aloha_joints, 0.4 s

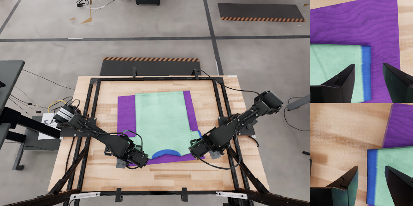R joints 33 89 64 -72 -1 -72, -124 -263 118, 5 -11 -99, -25 96 -12, 31. L joints -29 109 88 -75 3 67, -164 174 118, 2 12 -99, 9 99 12, 31. Camera -253 8 928, 42 0 -91, -1 -100 -1
[-0.502, 1.906, 1.538, -1.313, 0.044, 1.165, 0.38, 0.570, 1.546, 1.115, -1.256, -0.017, -1.265, 0.38]

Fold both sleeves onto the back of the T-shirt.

[-0.502, 1.912, 1.514, -1.284, 0.043, 1.164, 0.38, 0.570, 1.546, 1.083, -1.218, -0.017, -1.262, 0.38]
